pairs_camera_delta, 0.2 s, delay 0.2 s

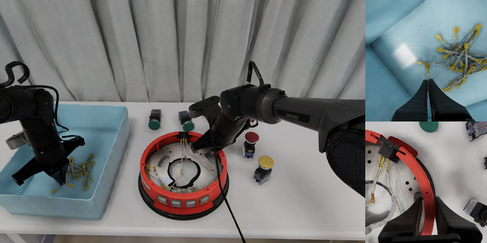R 86 68 665, -11 50 86, 88 -35 32, 18. L -297 139 601, -4 80 59, 57 -47 68, 1. Camera 552, -1 -75 -66

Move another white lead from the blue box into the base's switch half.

R: position x=+2 y=+5 z=+1 rotation rx=-1.3 ry=+0.9 rz=+1.0 grip=-5 | L: position x=+74 y=-66 z=-41 rotation rx=+13.5 ry=+15.7 rz=+8.5 grip=-1
